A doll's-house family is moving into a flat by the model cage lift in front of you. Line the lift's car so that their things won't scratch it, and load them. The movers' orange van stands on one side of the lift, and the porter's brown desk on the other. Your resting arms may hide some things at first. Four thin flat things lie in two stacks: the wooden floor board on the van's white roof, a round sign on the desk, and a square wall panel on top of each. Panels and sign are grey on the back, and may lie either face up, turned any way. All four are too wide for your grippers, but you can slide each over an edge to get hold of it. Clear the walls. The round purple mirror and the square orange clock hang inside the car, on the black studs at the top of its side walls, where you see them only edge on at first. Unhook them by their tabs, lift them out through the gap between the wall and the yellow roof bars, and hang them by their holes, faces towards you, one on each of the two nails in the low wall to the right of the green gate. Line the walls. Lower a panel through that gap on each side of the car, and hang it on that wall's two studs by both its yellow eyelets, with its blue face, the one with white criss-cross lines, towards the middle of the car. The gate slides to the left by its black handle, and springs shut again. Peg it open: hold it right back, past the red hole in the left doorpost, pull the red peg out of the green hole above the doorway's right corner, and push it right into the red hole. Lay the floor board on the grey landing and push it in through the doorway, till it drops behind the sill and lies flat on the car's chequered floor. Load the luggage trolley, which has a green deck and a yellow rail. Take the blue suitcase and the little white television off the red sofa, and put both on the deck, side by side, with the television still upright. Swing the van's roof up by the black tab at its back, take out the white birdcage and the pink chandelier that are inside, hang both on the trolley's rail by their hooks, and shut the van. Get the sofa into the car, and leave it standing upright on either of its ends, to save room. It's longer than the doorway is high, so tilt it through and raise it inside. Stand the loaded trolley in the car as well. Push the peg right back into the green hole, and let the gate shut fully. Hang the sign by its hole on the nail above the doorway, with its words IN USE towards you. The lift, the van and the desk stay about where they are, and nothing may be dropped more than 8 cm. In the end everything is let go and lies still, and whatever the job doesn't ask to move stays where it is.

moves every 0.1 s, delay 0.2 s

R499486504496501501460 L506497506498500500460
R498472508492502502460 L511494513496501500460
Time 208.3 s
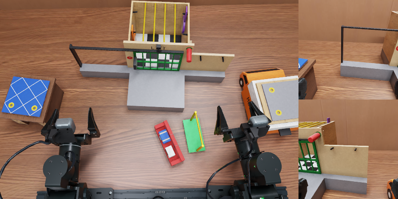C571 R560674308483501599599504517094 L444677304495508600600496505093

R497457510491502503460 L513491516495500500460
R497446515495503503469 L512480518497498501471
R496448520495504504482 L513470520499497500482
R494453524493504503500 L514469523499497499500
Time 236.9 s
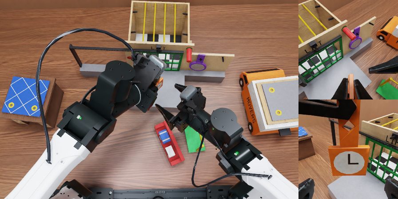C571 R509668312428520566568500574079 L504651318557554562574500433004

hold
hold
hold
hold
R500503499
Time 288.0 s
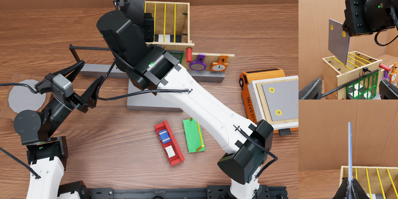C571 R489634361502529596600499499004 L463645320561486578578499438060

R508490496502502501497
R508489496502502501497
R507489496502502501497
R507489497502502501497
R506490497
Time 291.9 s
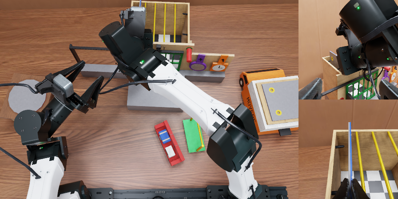C571 R489663365506547588600498494004 L463646320562487578578499438060

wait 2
R497502500499498501497
R494502501499497502497
R492502501499496502497
R492503501499496502497
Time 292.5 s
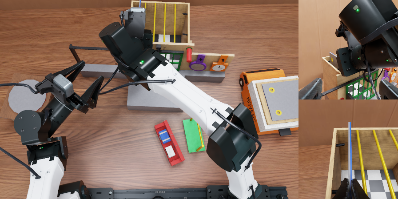C571 R489664365505547588600499494004 L463646320562487578578499438060

R493503501498496501497
R495503500498496501497
R495502500499496500497
R495502500499496500497
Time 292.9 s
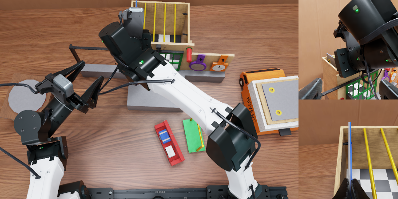C571 R487665366502548588600502497004 L463646320562487578578499438060

R495501500499496500497
R495500500499496500497
R496500500499496500497
R495500499499496500497
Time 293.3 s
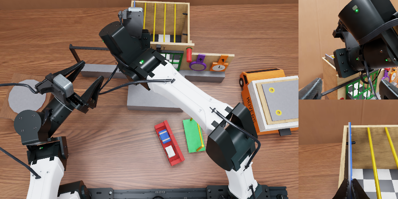C571 R486665366499549587600503499004 L463646320562487578578499438060

R496500499499496500497
R496499499499497500497
R496499499500497499497
R496499499500497500497
R496499499499497500497
R496500499499497500497
R496499499499497500497
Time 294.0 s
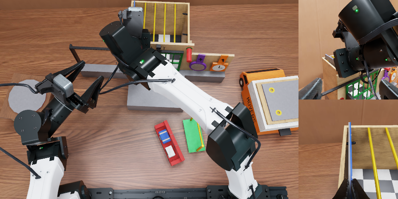C571 R486665366499549587600503500004 L463646320562487578578499438060

R496499499499497500497
R496499499500497500497
R496499499500497500497
R496499499499497500497
R496500499499497500497
R496499499499497500497
R496499499499497500497
R496499499499497500497
R496499499499497500497
R496499499
R497499499
R497499499
R497499499
R497499499
R497499499
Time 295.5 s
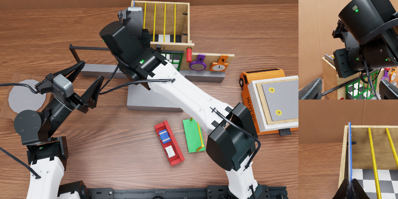C571 R486665366499549587600502501004 L463646320562487578578499438060

R497499499
R497499499501502500497
R498500498502505498497
R499500499502505498497
R500500500502505499497
R501500500502505499524
R501500500502505499524
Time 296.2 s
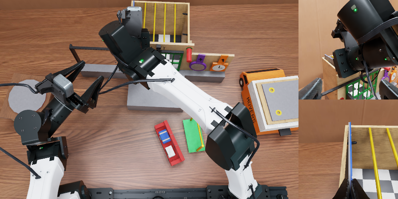C571 R485665366499549587600501501004 L463646320562487578578499438060

R501500500503505499516
R501496500503504499500
R501495500503504499500
R501495500504504499500
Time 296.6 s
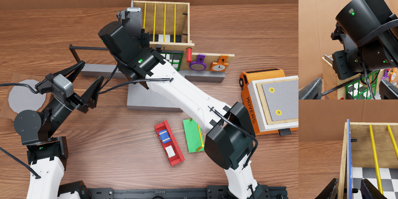C571 R485666366499550586600501500026 L463646320562487578578499438060

R501486493504504499500
R501477486503504499500
R501467480504505500500
R501455478506505502500
R505448477507506503493
R509440477508506504493
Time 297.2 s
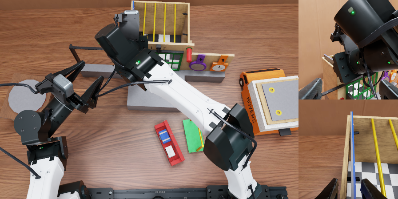C571 R484667362500554584600497502027 L463646320562487578578499438060

R524447481507506505500
R538460483505505505500
R549477484501504503500
R551491486498503502500
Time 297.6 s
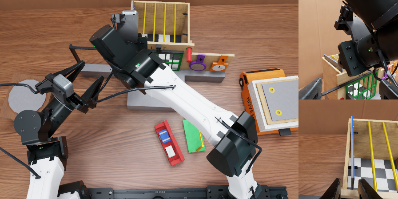C571 R484660356499555584600498502021 L463646320562487578578499438060

R551499489496503501500
R548501488495501500500
R536497490
R536497489498500499500
